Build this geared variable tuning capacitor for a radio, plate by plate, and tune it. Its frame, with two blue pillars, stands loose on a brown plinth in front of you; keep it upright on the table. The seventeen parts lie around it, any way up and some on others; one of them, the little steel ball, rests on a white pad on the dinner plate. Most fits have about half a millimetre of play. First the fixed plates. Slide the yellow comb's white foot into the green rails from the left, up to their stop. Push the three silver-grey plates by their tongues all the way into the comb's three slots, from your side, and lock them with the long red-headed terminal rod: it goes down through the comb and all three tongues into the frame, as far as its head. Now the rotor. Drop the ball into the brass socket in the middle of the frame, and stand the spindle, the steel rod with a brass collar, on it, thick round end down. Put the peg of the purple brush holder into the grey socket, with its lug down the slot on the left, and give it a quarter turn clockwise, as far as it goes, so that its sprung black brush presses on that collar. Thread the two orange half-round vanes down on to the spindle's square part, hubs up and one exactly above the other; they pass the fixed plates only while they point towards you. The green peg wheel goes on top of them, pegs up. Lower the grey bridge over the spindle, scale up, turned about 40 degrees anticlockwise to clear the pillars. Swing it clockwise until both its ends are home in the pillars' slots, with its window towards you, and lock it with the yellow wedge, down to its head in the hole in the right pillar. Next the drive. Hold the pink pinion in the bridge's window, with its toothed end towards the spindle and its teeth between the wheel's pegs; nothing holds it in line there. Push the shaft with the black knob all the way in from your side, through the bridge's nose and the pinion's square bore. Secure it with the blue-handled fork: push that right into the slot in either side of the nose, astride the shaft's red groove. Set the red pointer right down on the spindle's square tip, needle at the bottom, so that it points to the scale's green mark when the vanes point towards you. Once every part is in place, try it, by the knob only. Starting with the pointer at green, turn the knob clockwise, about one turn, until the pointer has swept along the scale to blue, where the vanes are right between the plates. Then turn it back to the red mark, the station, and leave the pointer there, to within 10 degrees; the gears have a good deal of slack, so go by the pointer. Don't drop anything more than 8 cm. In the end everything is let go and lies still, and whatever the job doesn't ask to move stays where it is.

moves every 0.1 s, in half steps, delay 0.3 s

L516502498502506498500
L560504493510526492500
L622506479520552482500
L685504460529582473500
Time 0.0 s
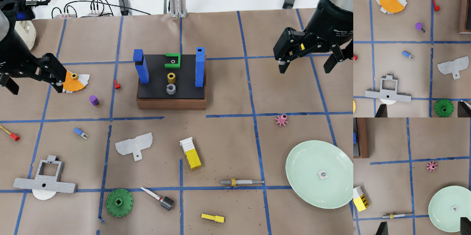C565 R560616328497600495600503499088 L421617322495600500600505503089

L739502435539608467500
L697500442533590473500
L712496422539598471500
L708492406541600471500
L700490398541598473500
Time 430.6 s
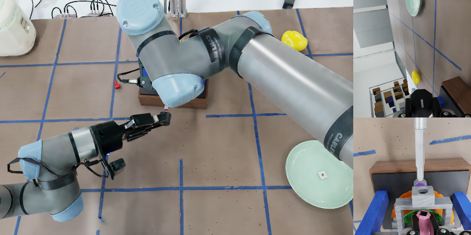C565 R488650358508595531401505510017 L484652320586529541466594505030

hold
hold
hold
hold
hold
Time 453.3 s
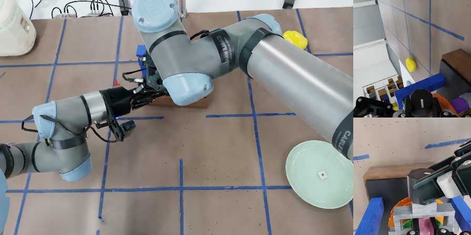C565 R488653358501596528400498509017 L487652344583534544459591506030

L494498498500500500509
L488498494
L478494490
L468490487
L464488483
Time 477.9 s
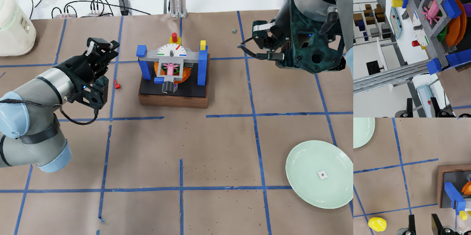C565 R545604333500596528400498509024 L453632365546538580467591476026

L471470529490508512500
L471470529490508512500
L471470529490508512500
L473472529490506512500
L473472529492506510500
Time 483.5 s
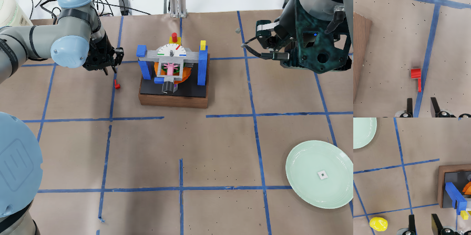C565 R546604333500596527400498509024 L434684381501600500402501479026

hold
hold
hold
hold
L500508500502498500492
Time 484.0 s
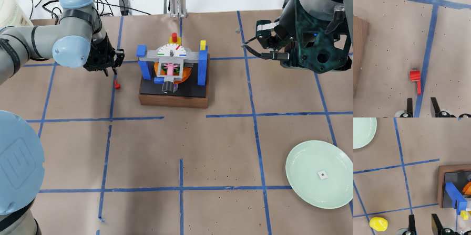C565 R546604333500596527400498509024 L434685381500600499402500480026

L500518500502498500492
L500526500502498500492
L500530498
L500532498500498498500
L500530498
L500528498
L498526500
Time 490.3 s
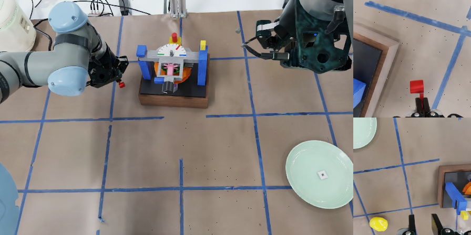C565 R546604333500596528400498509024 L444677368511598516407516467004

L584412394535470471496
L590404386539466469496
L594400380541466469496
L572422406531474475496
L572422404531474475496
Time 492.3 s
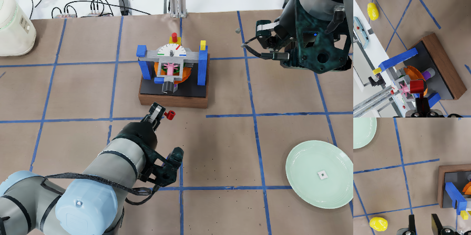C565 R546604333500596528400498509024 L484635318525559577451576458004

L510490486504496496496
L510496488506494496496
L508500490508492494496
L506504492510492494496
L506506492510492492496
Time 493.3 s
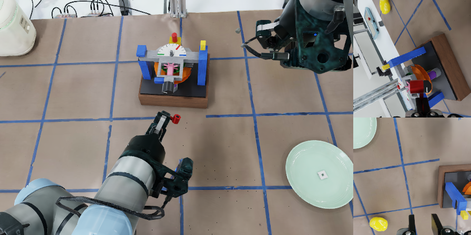C565 R546604333500596528400498509024 L487634315522551583459582461004

L502504496506496496496
L502506496504496496496
L500506498504496498496
L500508498504496498496
L500508500504496498496
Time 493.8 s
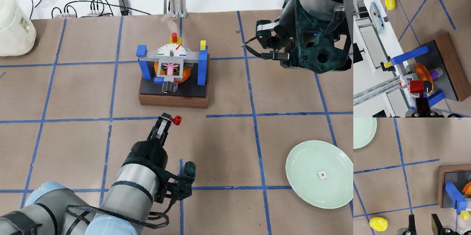C565 R546604333500596528400498509024 L488635314521547586462585463004

L500508500504496496496
L500508500504496496496
L500508500504496496496
L500506500
L500504498
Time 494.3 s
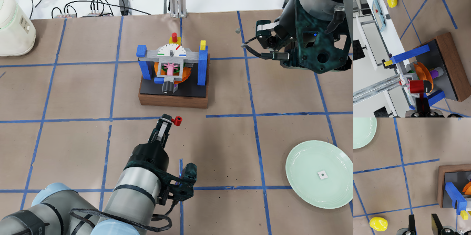C565 R546604333500596528400498509024 L488636314520545587465586464004

hold
hold
hold
hold
hold
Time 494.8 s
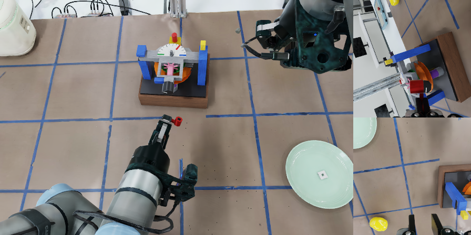C565 R546604333500596528400498509024 L488636314519543588466587465004

hold
R496504500498502502500
R490512498494506506500
R478524496488516510500
R464538493480526516500
R450552489472538523500
R436564483465548527500
R424574478459560531500
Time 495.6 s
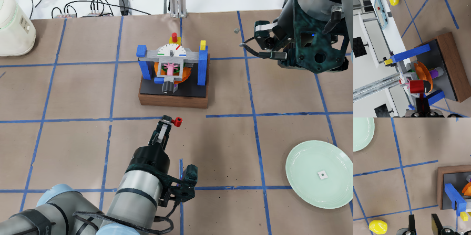C565 R545605332499597525401496512024 L488636314519543588466587465004

R415578472451568531500
R409580468445576529500
R405580464439580527500
R405576460434582523500
R405570458432582517500
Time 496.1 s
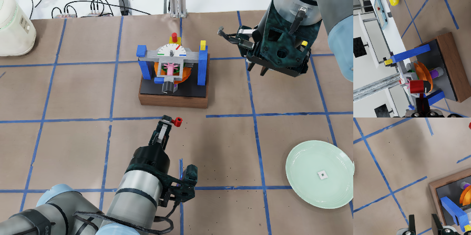C565 R535615330489599508409487539024 L488636314519543588466587465004

R409562458432580513500
R415554460434576507500
R423546464440570503500
R433538469446560501500
R445530475456548499500
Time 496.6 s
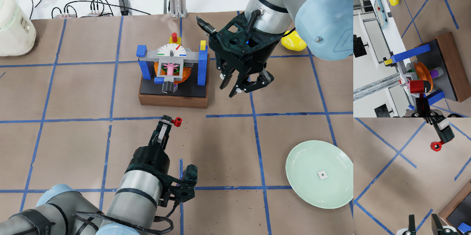C565 R521626324476595483435497576024 L488636314519543588466587465004

R460520481466536499500
R474512489478522498500
R484506494486514498500
R492504496494506500500
R496502498
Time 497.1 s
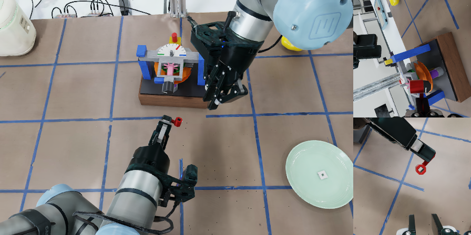C565 R512631319467589467460519590024 L488636314519543588466587465004

hold
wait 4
R488500496500500500506
R478500492500500500506
R472500489500500500506
R464500487500498500506
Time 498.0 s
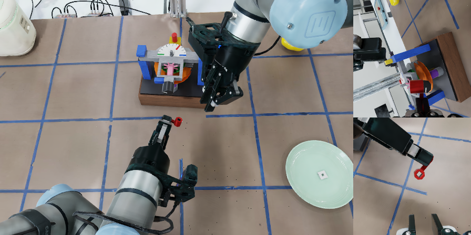C565 R510632319466587465464523590024 L488636314519543588466587465004

R462500485
R460500485
R460500485
R462500485
R464502487
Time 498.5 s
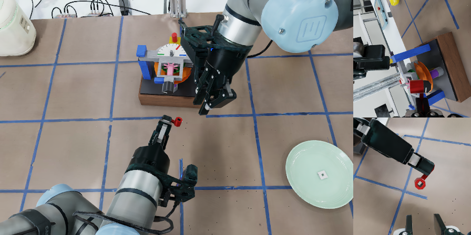C565 R506632317466587465463523590030 L488636314519543588466587465004

R468502487
R470504489
R474504489
R478504490500498500500
R482506492
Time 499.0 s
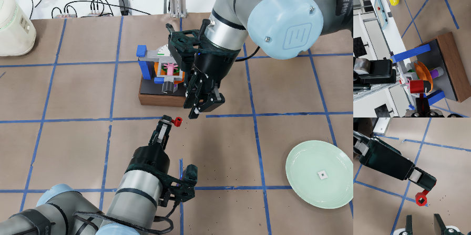C565 R501632315466587465463522590030 L488636314519543588466587465004

R486508492
R490512494
R492512494
R492512494
R494512494
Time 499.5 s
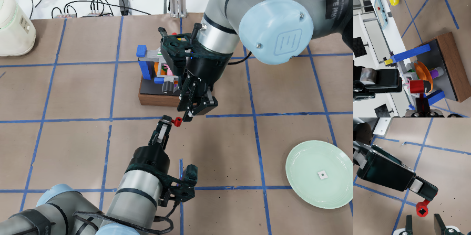C565 R497633313466587464462522590030 L488636314519543588466587465004

R494512494
R494510496
R496510496
R496508496
R496508496
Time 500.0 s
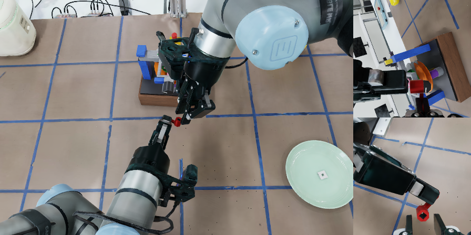C565 R496634313466587464462522590030 L488636314519543588466587465004

R496508496
R496508496
R496508496
R498508498
R498508498
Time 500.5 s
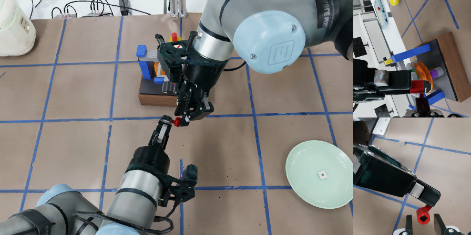C565 R496636312466587464462522590030 L488636314519543588466587465004

R498508498
R496508496
R498506498
R498504498
hold
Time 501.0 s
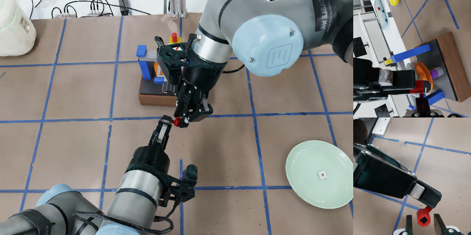C565 R495637312466587464462522590030 L488636314519543588466587465004

hold
hold
R500502500500500500474
R500500500500500500474
R500500500500500500474
hold
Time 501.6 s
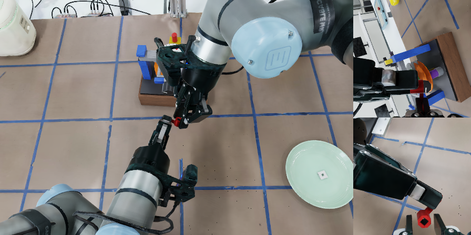C565 R495637311466587464462522590030 L488636314519543588466587465004

R500500500500500500483
R500500500500500500488
R500500500500500500488
R500500500500500500488
L500500500500500500514
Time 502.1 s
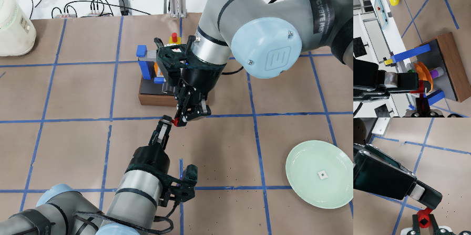C565 R495637311466587464462522590016 L488636314519543588466587465004

L500500500500500500512
L500500500500500500512
L500500500500500500512
L500500500500500500505
hold
hold
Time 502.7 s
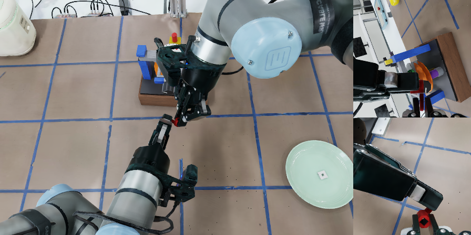C565 R495637311466587464462522590016 L488636314519543588466587465014

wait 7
L498496492
L496490482
L493486472
L491482464
L489480460
L491482460
L473470457494500502500
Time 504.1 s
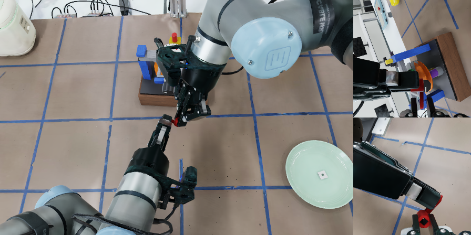C565 R495637311466587464462522590016 L487635312519543588466587465016

L457460453488500504500
L423444458472500507500
L395430462460500509500
L371420467450500511500
L357414467444500511500
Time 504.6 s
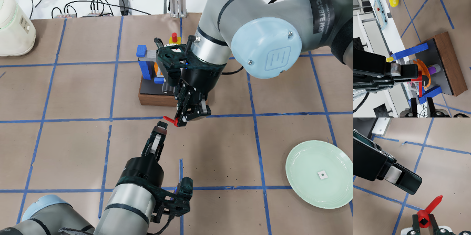C565 R495637311466587464462522590016 L484631306519545587466586463016

L351408467442500511500
L347406465440500511500
L383428470454500507500
L383426470454500507500
L381424470452500509500
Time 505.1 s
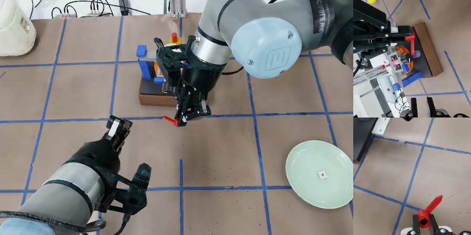C565 R495637311466587464462522590016 L466620302515567573461572443016

L369416471448500511500
L357408471444500511500
L355406469442500511500
L355406469442500511500
L379422475452500509500
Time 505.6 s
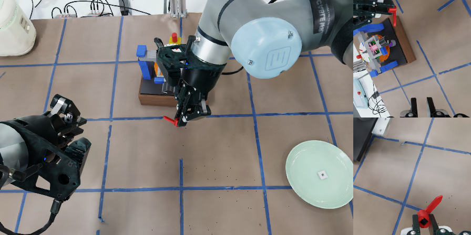C565 R495637311466587464462522590016 L446608299511584553457552426016

L404436478462500507500
L438458485474500505500
L462474491486500502500
L480486494492500500500
L490492498
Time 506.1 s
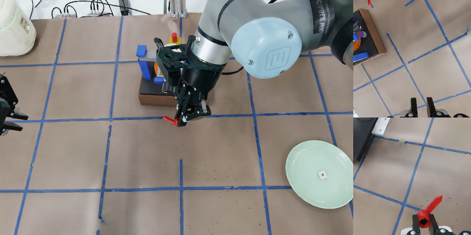C565 R495637311466587464462522590016 L427596295506596528455528415016

L496496500
hold
hold
hold
hold
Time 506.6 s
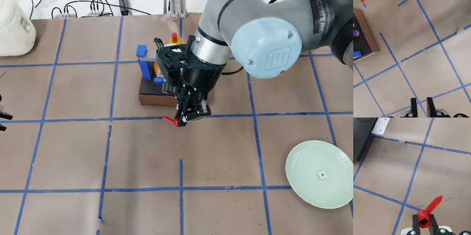C565 R495637311466587464462522590016 L423594294505597524455523414016

R500500514502498500490
R501502554510494494490
R500504610520486488490
R502508674532478479490
R499512728543472471490
R496516766549470465490
R496514712541476471490
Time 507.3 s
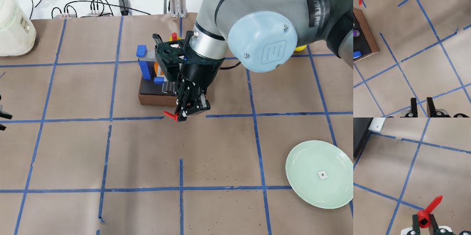C565 R495638317469589467461520590016 L423593294505597523455523414016

R493514716541478471490
R492514704539480471490
R490512694537480473490
R491510658532484477490
R494508608522490484490
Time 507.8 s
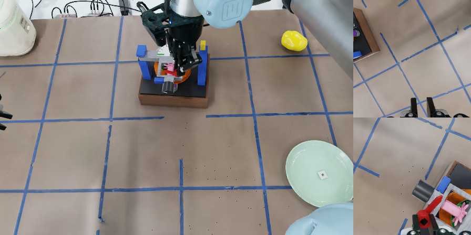C565 R495640351487598484451507587016 L423593294505597524455524414016

R495504564514494490490
R499502534508496496490
R498500518
R500500508
R500500504
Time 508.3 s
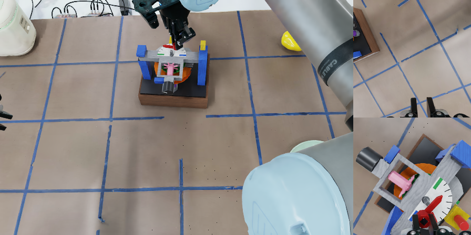C565 R494641372498600498445501583016 L423593294505597524455523414016

hold
hold
hold
hold
hold
